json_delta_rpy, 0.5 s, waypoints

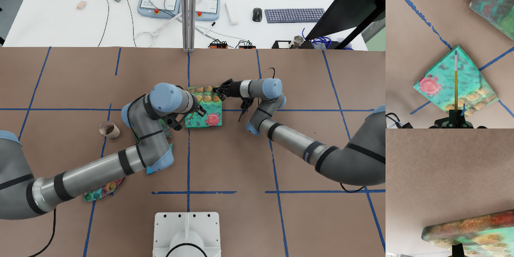R 692 -144 33, 39 64 -66, -86 51 0, 0. L 545 -42 141, 36 -32 -87, 67 74 0, 4. Camera 194 -4 829, 34 -2 -94, -1 -100 2

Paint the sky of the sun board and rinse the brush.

{"right": {"position": {"x": -3.1, "y": 1.1, "z": -3.9}, "rotation": {"roll": -0.3, "pitch": 0.4, "yaw": 0.1}}, "left": {"position": {"x": 17.3, "y": -29.1, "z": 2.8}, "rotation": {"roll": 0.0, "pitch": -0.3, "yaw": 0.8}, "grip": 0.00}}
